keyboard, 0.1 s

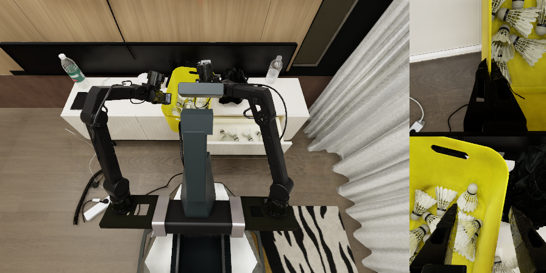R 11 707 697, -1 55 84, 100 -4 4, 53. L -200 770 633, 14 82 56, 99 -5 -16, 3. Camera 950, 0 88 48, 100 0 0

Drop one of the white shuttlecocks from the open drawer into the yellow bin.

R> d13 f2 s6 k1 q1 l1 L> x3
